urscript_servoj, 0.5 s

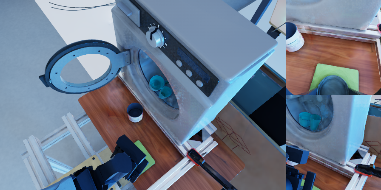R joints -7 56 13 2 -14 -11, 247 0 23, 76 14 -64, 18 -98 0, 63. Camera 196 -128 791, 27 37 -89, 81 -59 0
servoj([-0.1270, 0.9850, 0.2214, 0.0434, -0.2366, -0.1983])
rq_move(38)

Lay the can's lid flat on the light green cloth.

servoj([-0.1274, 0.9778, 0.2201, 0.0452, -0.2380, -0.1993])
rq_move(47)
